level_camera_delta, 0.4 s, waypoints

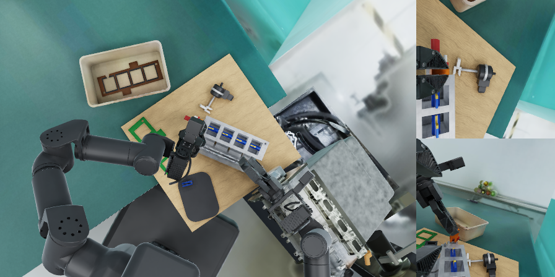R 109 1268 3, -63 23 74, 34 94 0, 100. L -31 1379 115, 25 79 56, 92 0 -40, 10. Camera 1532, 0 100 5, 100 0 0

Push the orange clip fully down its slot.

R500500500500500500501 L499501500499498500490
